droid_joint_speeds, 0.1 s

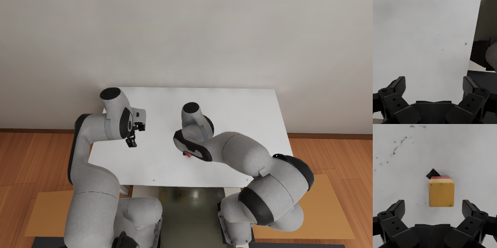R joints 10 -15 21 -146 6 131 120, 368 -28 136, 0 -2 -100, -67 74 -1, 85. L joints 0 -43 1 -144 -1 102 44, 327 248 301, 0 -3 -100, -100 -2 0, 85. Camera -119 29 1133, 52 -3 -85, -6 -100 0

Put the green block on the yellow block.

[-0.19, -0.02, -0.45, -0.19, -0.19, 0.20, -0.65, 0.00, 0.00, 0.00, 0.00, 0.00, 0.00, 0.00, 0.00, 0.00]
